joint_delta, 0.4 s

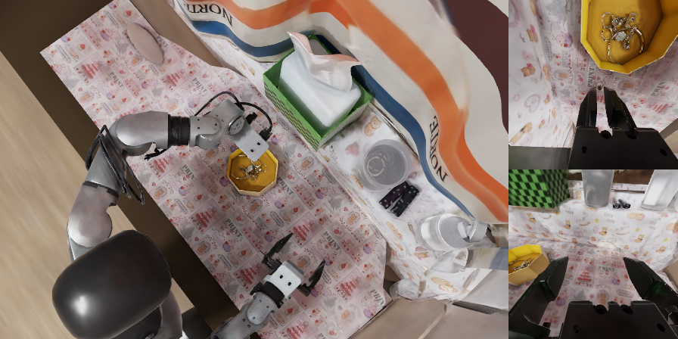R joints -3 -4 2 -39 2 40 11, 304 -125 122, 94 21 -28, 21 -98 0, 82. L joints -87 52 -78 19 -9 44 -67, 344 180 76, 8 0 -100, -98 -15 -8, 12. Camera 214 -62 1072, 11 15 -98, 80 -60 0

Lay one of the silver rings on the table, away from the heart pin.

L482448506507497553504499
